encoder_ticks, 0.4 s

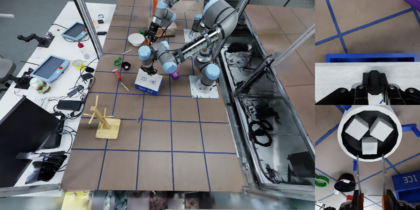R joints 111 -76 109 -155 -73 -208, 532 60 200, 35 46 -81, -80 60 -1, 43. L joints -68 -98 -106 -77 76 135, 499 371 155, -10 -29 -95, -94 34 0, 21. Camera 467 1124 1014, -4 -47 -88, -100 -2 5
3312,1186,3286,289,1214,-314,43,1277,929,838,1171,2916,3581,21

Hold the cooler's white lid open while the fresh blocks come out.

3312,1186,3286,289,1214,-314,42,1171,962,728,1388,3063,3459,0
